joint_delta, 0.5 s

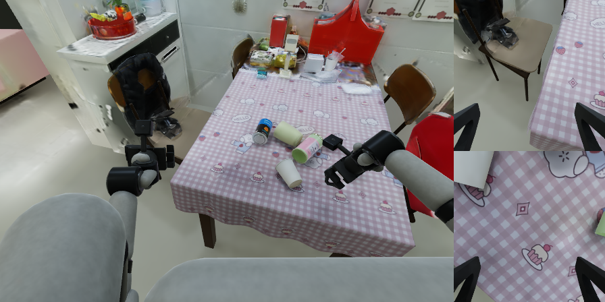R joints -6 47 -14 -111 5 65 -32, 517 -304 118, 34 6 -94, 54 -83 15, 89. L joints 18 18 11 -128 13 47 -4, 557 280 194, 87 1 -50, 0 -100 -1, 89. Torso joints 720. Base. Camera 62 58 698, 70 0 -72, 0 -100 0

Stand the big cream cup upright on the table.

L500500500500500500500499 B524496514
